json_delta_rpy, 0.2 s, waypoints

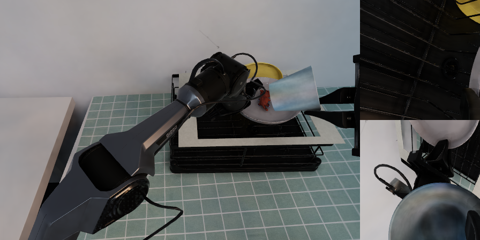R 283 -188 305, 63 47 -62, -71 1 -71, 9. L 433 -104 159, 44 -30 -85, 31 -84 45, 3. Camera 19 34 577, 67 3 -74, 0 -100 -4

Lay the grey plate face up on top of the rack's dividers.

{"right": {"position": {"x": 0.1, "y": 0.0, "z": 0.0}, "rotation": {"roll": 0.0, "pitch": 0.0, "yaw": 0.1}, "grip": 0.02}, "left": {"position": {"x": -1.0, "y": 0.0, "z": -9.4}, "rotation": {"roll": 1.0, "pitch": 0.0, "yaw": -1.4}, "grip": 0.00}}
